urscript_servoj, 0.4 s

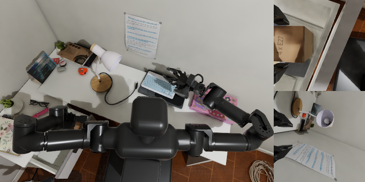R joints -32 -91 42 -137 -65 -11 8, 402 -122 252, 53 85 0, 79 -50 35, 42. L joints -22 120 -76 -129 7 11 -34, 156 504 -119, -1 0 -100, -100 -1 1, 90. Camera -164 47 1064, 47 1 -88, 3 -100 1
servoj([-0.5657, -1.5939, 0.7398, -2.3965, -1.1275, -0.1941, 0.1383]) # right
rq_move(152) # right
servoj([-0.3806, 2.1013, -1.3202, -2.2584, 0.1291, 0.1943, -0.6018]) # left
rq_move(36) # left

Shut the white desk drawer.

rq_move(151) # right
servoj([-0.4169, 2.2820, -1.2382, -2.3966, 0.1017, 0.0677, -0.6827]) # left
rq_move(102) # left
